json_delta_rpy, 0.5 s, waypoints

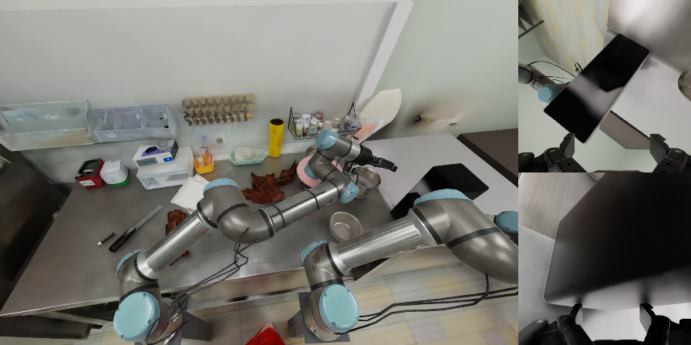R 377 -910 54, 57 53 -63, 71 8 70, 71. L 450 -595 335, -10 -91 -41, 80 17 -57, 88. Camera -84 -54 925, 66 -3 -75, -3 -100 0

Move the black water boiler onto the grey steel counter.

{"right": {"position": {"x": 0.0, "y": -0.2, "z": -0.2}, "rotation": {"roll": 0.0, "pitch": 0.1, "yaw": 0.0}, "grip": 0.80}, "left": {"position": {"x": -93.1, "y": -67.2, "z": -66.7}, "rotation": {"roll": -4.2, "pitch": 0.7, "yaw": -9.0}}}
